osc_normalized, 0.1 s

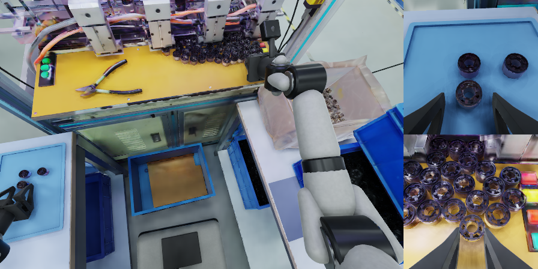R 656 -299 225, 78 6 -62, 8 -100 0, 24. L 416 443 17, 85 1 -52, 1 -100 0, 47. Camera 268 -40 652, 37 -14 -92, -16 -98 9

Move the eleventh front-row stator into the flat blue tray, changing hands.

[-0.006, 0.000, 0.035, 0.000, 0.000, 0.000, 0.56, -0.010, -0.008, 0.027, -0.004, -0.002, -0.009, 0.07]
